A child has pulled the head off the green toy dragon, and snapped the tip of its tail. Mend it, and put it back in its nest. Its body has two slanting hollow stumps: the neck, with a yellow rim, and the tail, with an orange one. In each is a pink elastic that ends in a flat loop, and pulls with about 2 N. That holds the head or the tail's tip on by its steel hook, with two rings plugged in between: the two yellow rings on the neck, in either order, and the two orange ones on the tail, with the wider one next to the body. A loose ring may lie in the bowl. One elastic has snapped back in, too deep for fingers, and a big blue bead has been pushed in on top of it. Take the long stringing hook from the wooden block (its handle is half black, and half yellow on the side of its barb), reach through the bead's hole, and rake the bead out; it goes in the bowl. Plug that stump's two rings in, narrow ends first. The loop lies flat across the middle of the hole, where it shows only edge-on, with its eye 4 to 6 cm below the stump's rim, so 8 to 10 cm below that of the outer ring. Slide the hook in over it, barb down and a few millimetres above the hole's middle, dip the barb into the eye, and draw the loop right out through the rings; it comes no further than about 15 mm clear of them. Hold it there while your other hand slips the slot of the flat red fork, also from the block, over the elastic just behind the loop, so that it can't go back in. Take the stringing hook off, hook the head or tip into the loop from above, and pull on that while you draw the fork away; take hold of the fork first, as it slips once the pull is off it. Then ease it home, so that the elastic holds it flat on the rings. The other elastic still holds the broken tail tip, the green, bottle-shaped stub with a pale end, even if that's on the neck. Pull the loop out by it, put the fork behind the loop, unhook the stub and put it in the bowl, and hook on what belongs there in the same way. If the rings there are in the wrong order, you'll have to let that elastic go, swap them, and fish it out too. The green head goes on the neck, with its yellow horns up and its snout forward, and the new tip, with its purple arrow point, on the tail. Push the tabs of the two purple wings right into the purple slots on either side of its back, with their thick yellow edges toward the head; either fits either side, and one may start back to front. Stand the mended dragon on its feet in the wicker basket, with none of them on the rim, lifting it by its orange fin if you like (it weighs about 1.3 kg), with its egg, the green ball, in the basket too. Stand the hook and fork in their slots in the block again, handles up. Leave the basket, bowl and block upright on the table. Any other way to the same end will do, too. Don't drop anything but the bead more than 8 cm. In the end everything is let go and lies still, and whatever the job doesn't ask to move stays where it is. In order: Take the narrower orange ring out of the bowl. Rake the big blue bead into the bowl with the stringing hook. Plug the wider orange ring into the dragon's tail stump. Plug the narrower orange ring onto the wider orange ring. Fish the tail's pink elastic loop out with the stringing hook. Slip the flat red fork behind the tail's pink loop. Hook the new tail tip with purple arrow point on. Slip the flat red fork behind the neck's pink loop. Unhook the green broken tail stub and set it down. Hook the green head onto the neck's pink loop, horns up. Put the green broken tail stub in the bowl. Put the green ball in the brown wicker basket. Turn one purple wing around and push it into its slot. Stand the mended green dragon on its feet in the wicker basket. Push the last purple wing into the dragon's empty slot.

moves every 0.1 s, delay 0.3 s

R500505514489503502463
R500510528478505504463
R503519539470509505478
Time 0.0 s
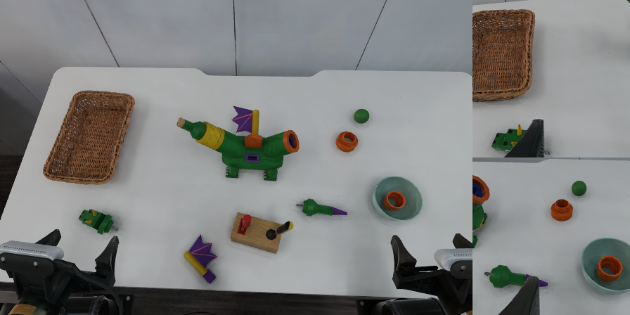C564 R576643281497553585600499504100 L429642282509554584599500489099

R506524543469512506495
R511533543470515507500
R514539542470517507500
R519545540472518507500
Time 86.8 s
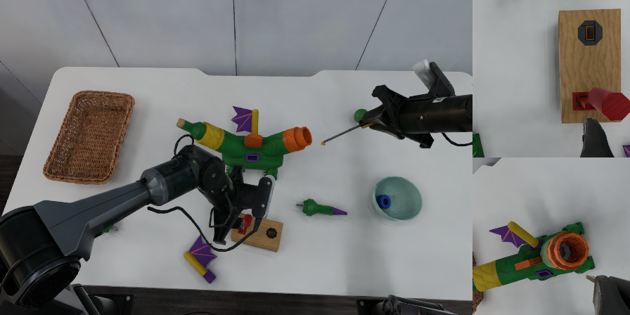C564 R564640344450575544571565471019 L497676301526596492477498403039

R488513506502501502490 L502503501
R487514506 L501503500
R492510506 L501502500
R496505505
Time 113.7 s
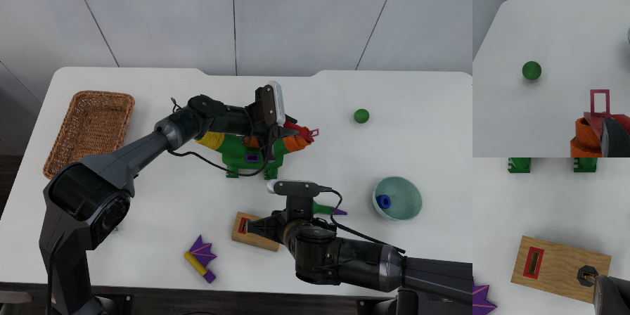C564 R517664298489588545599512501019 L527657347585550518510518402018

hold
hold
hold
R500503499
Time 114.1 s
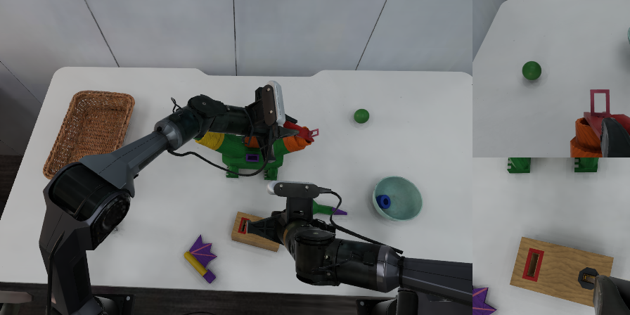C564 R517666298488588546599513501019 L527657347585550518510518402018

R500506499
R499507500
R499507500
R499508500
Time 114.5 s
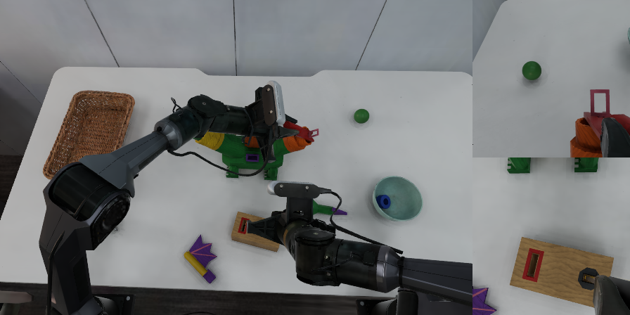C564 R517667298488588546599513501019 L527657347585550518510518402018

R500508500
R500508500
R500508500
R500507500
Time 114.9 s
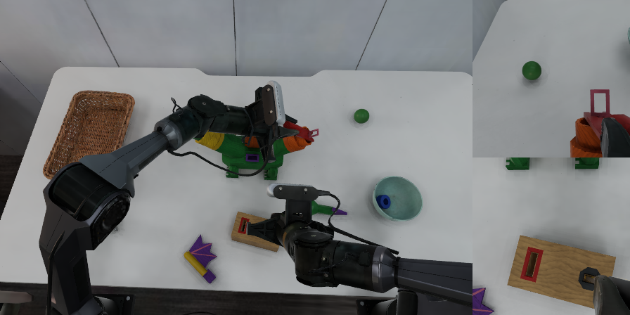C564 R517670298488588546599513501019 L527657347585550518510518402018

R500508500
R500508501
R500508501
R500508501
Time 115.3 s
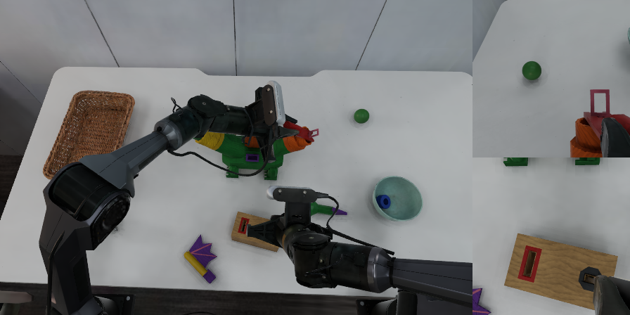C564 R516672298488588546599513501019 L527657347585550518510518402018

R500508500
R500508500
R500508501
R500508501
